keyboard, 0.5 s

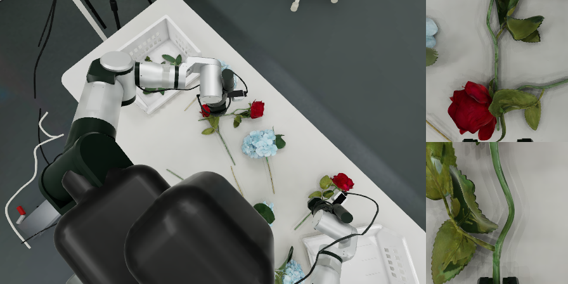R 442 1021 -86, 22 95 21, 69 0 -72, 4. L 17 899 315, 11 99 1, 18 -1 -98, 24. Camera 1056, 0 98 18, 100 0 0

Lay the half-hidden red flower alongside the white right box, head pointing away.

R> f7 x4 L> x1
